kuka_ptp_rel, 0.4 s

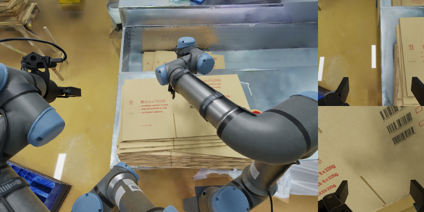R joints -65 -106 -95 -89 98 51, 484 -140 263, -36 -1 -93, -45 -88 18, 88. L joints -44 -53 -111 -84 71 41, 373 326 518, 47 1 -88, 1 -100 0, 87. Camera 10 2 1047, 49 -2 -87, -4 -100 0

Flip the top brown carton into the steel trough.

R: PTP_REL {A1 -3.92, A2 -15.04, A3 22.23, A4 -8.90, A5 -0.81, A6 18.70}
